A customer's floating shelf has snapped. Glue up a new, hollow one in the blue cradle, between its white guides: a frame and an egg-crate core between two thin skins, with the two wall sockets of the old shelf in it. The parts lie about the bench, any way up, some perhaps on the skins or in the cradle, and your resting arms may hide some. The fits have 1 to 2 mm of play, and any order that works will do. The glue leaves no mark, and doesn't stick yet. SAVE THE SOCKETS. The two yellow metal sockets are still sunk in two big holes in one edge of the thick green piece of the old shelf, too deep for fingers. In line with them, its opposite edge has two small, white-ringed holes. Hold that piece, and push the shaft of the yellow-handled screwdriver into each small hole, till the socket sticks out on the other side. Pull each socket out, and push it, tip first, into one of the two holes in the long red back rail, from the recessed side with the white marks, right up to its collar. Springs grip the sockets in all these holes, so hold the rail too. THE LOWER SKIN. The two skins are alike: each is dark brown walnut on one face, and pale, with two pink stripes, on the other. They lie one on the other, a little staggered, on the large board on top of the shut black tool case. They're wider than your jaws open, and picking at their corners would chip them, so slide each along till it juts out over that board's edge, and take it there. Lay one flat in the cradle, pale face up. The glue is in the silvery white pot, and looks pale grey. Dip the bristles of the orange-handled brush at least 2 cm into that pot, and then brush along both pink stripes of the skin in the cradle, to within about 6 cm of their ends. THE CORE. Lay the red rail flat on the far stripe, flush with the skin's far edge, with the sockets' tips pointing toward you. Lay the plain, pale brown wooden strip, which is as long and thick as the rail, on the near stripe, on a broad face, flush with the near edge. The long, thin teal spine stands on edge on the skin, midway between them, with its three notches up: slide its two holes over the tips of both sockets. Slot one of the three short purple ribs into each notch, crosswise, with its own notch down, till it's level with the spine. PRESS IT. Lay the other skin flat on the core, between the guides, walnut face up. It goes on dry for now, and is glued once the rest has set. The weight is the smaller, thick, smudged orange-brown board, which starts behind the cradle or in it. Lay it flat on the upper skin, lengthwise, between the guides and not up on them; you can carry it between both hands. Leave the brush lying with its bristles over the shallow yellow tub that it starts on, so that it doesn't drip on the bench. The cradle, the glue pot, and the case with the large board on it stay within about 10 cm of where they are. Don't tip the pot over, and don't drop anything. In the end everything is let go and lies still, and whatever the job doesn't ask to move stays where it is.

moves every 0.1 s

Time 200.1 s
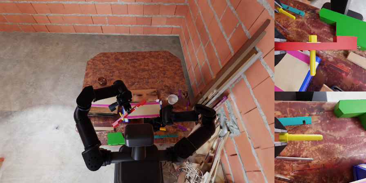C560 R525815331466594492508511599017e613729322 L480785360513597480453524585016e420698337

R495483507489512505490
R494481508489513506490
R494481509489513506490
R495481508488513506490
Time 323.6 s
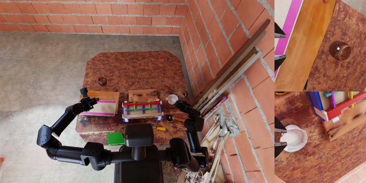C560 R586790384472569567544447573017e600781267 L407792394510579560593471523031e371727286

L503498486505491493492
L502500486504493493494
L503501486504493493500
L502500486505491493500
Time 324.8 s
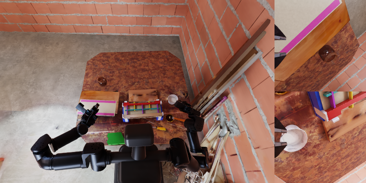C560 R586790384472569567544447573017e600781267 L411789380503559581567439542024e368721270

L505503486506491493500
L506504486505493494500
L508505486504493494500
L507504487506492493500
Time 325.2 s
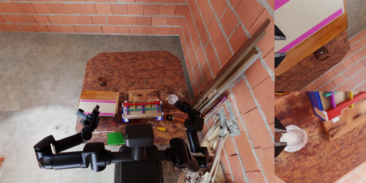C560 R586790384472569567544447573017e600781267 L412789375497550586556429543024e368724270

L508506487505494494500
L508507486505493494500
L508505486507491493500
L509507487504493494500
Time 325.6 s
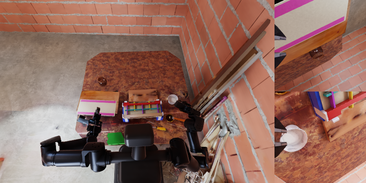C560 R586790384472569567544447573017e600781267 L414790370490542590545421541024e369731274

L508508487504494494500
L507506487507492493500
L508509487506493494500
L509510488505493494500
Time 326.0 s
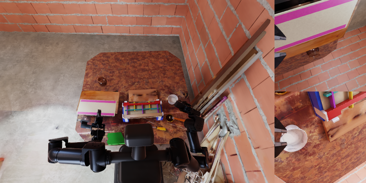C560 R586790384472569567544447573017e600781267 L416791366483533593534414537024e372742278

L507508488507492494500
L508509489506493494500
L507511489505493494500
L504512487507491494500
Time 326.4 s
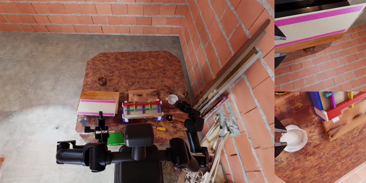C560 R586790384472569567544447573017e600781267 L420792363476523594524407529024e379757276

L503513487506492494500
L503515488505492494500
L504510491506493495500
L504510491506493495500
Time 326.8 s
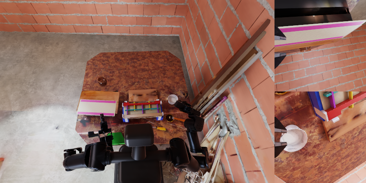C560 R586790384472569567544447573017e600781267 L422796359468516594515403521024e388770267

L502507493504495496500e519519479
L502508494503495496500
L502508495504495497500
L503509496504496497500
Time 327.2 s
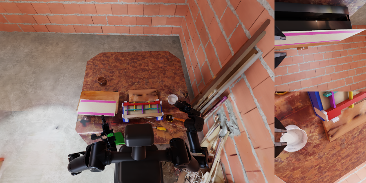C560 R586790384472569567544447573017e600781267 L423799357463512592509402516024e395776261

L502507496504496497500e519513478
L502505496503496497500e521513474
L500507495502496498500
L500505497502498499500
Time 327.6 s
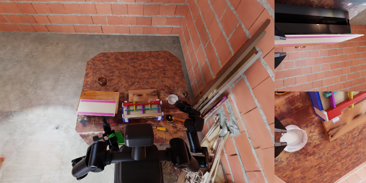C560 R586790384472569567544447573017e600781267 L424801356460508591505401511024e402781254

L501505499501498499500e514506483
L501504499502498498500e518507480
L499506497501497498500
L499505498
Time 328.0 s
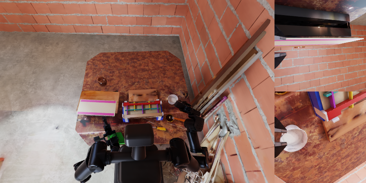C560 R586790384472569567544447573017e600781267 L425802356458507591503400509024e407783249

L501503499502498499500e516504484
L501503499502498499500e520505481
L498506497501498499500
L499505498501498499500
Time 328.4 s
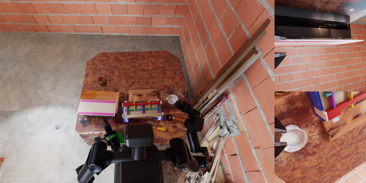C560 R586790384472569567544447573017e600781267 L426804356457505590502400506024e413784245

L501504499501498499500
L501504499502498499500e516503489
L500504500e517503487
L499505498501498499500
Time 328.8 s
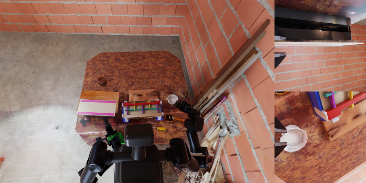C560 R586790384472569567544447573017e600781267 L426805356455503589501400504024e418785242

L499503498
L500502499
hold
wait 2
L497501505
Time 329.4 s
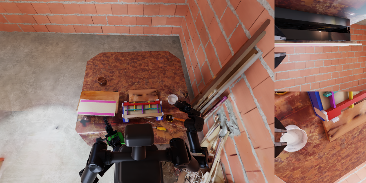C560 R586790384472569567544447573017e600781267 L426806356455503589500400504024e419786242

L495501510
L494500512
L494499512
L494499512
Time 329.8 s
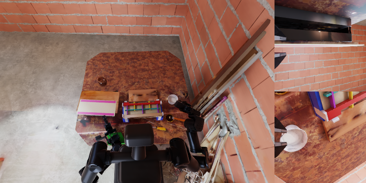C560 R586790384472569567544447573017e600781267 L424806360455504589500400504024e418786245

L495499510
L495499509
L495500509
L495499509
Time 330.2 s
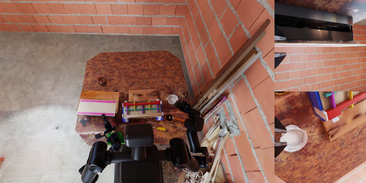C560 R586790384472569567544447573017e600781267 L422806364455503589500400504024e418787247

L496500506
L498500503500500500476
L499500501500500500476
L499500501500500501487
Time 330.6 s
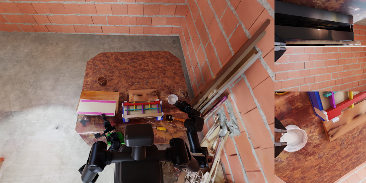C560 R586790384472569567544447573017e600781267 L422806365455503589500400503003e417787248

hold
hold
hold
L499495500
L499489500
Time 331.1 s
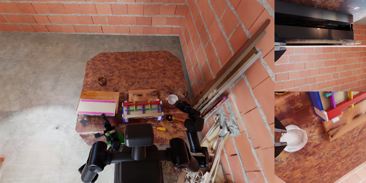C560 R586790384472569567544447573017e600781267 L422805365455504589501400504003e417787248

L499485500
L501482500
L501483500e501500497
L501489500e503500496
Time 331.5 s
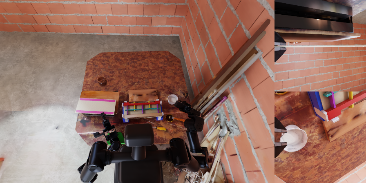C560 R586790384472569567544447573017e600781267 L421800365455503589501400504003e416787248

L500497499
hold
L501498500
L501498500
L501498500
L501498500
hold
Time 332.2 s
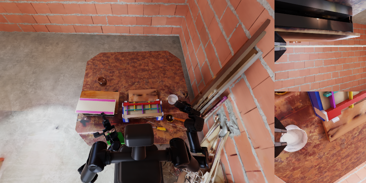C560 R586790384472569567544447573017e600781267 L421799365455503589500400504003e416787248

hold
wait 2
L502498501e499500500
L507491506502503502497e498500502
L514480511504507505497e495499505
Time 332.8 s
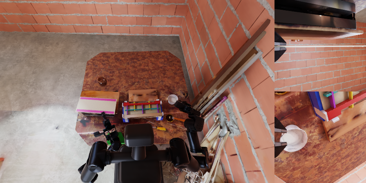C560 R586790384472569567544447573017e600781267 L424797366457501590503400502003e416787248

L520471516506510508497e491498508
L527464518507513511497e489498512
L535459518507515515497e488497514
L541456516508516518497e486497516
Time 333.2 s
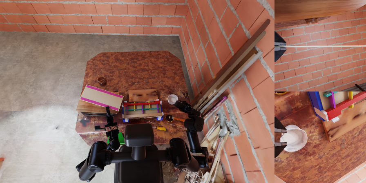C560 R586790384472569567544447573017e600781267 L437781374477486596521403491003e411786253

L546457513509516521497e485496519
L550460509509516525497e484495520
L552466504508515529497e483493520
L549473500508512532497e482492521
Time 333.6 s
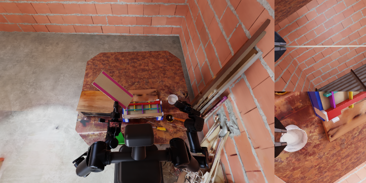C560 R586790384472569567544447573017e600781267 L458766377508474596554420474003e405783260

L545481499508510534497e482490521
L539489499509506536497e482489521
L529496499510502537497e482488521
L519501502510499537497e482486520
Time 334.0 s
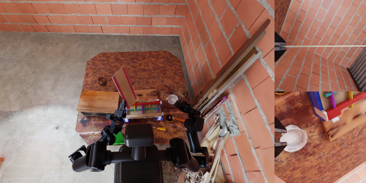C560 R586790384472569567544447573017e600781267 L473764377529475592585463463003e397779268

L508501506512495537497e482485519
L498500509514492536497e483484518
L490497512514489534497e484484517
L483492514515487532497e485484515
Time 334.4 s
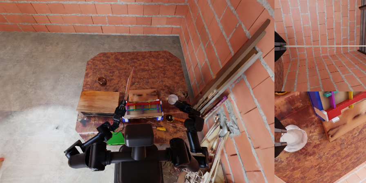C560 R586790384472569567544447573017e600781267 L472764381530475592595519475003e391773274

L479485513517486529497e487484513
L476482512517486526497e488484512
L476479511517487522497e489485510
L477476509516487518497e491487509
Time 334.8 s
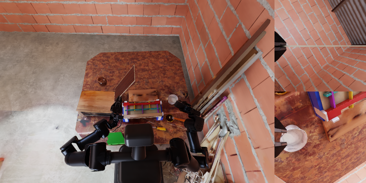C560 R586790384472569567544447573017e600781267 L462756385522463590583556503003e386767278

L479478506514489515497e492489507
L484479503512491512497e493490505
L487484502509493508497e495493504
L494490501505497504497e497496502
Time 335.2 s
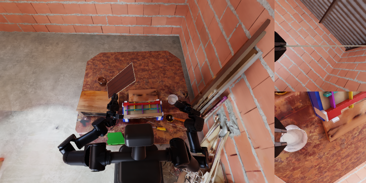C560 R586790384472569567544447573017e600781267 L456749386518453587572566521003e384764280

L497497500e498498501
L499499500
hold
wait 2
L504504499499500503497e501500501
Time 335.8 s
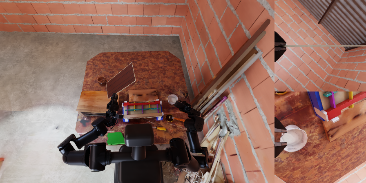C560 R586790384472569567544447573017e600781267 L455749386518453586571567522003e384764280

L518517497497502508497e503503502
L535535492494505514497e507507504
L547550487490506520497e510511506
L553560480489506524497e513513508
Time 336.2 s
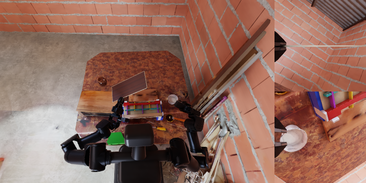C560 R586790384472569567544447573017e600781267 L470765383533469589552585510003e386767282

L553560473489507525497e515514509
L549558468489506525497e515513510
L540550465491504523497e516512510
L532541464493504520497e515511510
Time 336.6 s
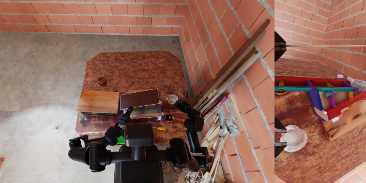C560 R586790384472569567544447573017e600781267 L488788372544498590518598493003e392772286

L523531466494502516497e513508509
L515522471496501513497e511507509
L511514477497501508497e509505507
L506508486498501504497e505503504
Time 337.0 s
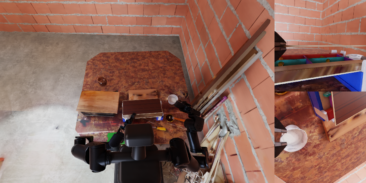C560 R586790384472569567544447573017e600781267 L493796362545511589502599487003e396774289

L504502494e502501502
L502500499
hold
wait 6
L500504499
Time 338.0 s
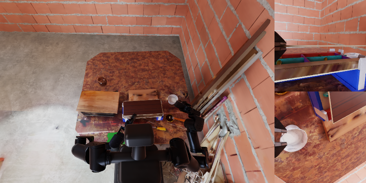C560 R586790384472569567544447573017e600781267 L494797361545511589501599487003e396774289

L500508499
L500511499
L500510499
L500509499
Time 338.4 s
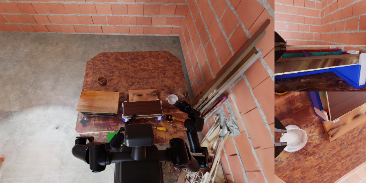C560 R586790384472569567544447573017e600781267 L493800361545511589501599487003e397775289

L501508499
L501505500
hold
L501500500500500500514
